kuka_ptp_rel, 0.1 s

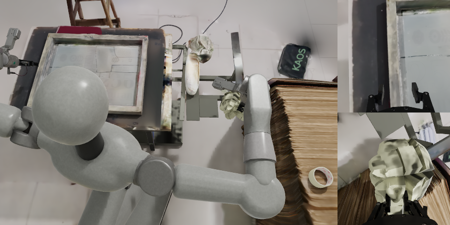R joints 116 77 -116 -96 7 24 75, 439 -420 225, 24 -2 -97, 97 -10 24, 22. L joints -16 114 55 -96 -114 25 -1, 322 611 145, 45 15 -88, 31 -95 0, 53. Camera -110 -293 1227, 37 14 -92, 36 -93 0

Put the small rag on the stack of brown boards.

R: PTP_REL {A1 0.24, A2 1.25, A3 0.24, A4 1.51, A5 -0.65, A6 2.11, A7 -1.94}
R: GRIP(0.0)
L: GRIP(53.1)
